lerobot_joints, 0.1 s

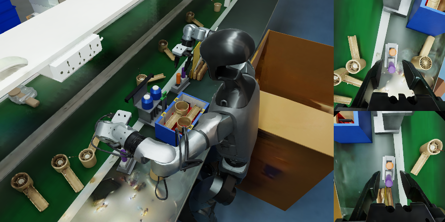R joints -69 -75 44 29 21 2 92, 300 -245 128, 4 42 -91, 100 -9 0, 43. L joints -86 92 -70 8 -35 21 -80, 277 237 132, 8 -42 -91, -98 -21 1, 43. Camera -78 568 801, 33 -59 -74, -87 -48 0
{"right_j1.pos": -68.9, "right_j2.pos": -75.3, "right_j3.pos": 44.2, "right_j4.pos": 28.6, "right_j5.pos": 21.1, "right_j6.pos": 2.3, "right_j7.pos": 91.8, "right_grip.pos": 52, "left_j1.pos": -85.8, "left_j2.pos": 92.1, "left_j3.pos": -69.5, "left_j4.pos": 7.7, "left_j5.pos": -35.4, "left_j6.pos": 20.7, "left_j7.pos": -79.7, "left_grip.pos": 53}

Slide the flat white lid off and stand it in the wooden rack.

{"right_j1.pos": -67.9, "right_j2.pos": -78.3, "right_j3.pos": 43.6, "right_j4.pos": 24.3, "right_j5.pos": 21.4, "right_j6.pos": 3.7, "right_j7.pos": 88.1, "right_grip.pos": 38, "left_j1.pos": -85.8, "left_j2.pos": 92.1, "left_j3.pos": -69.5, "left_j4.pos": 7.7, "left_j5.pos": -35.4, "left_j6.pos": 20.7, "left_j7.pos": -79.7, "left_grip.pos": 53}
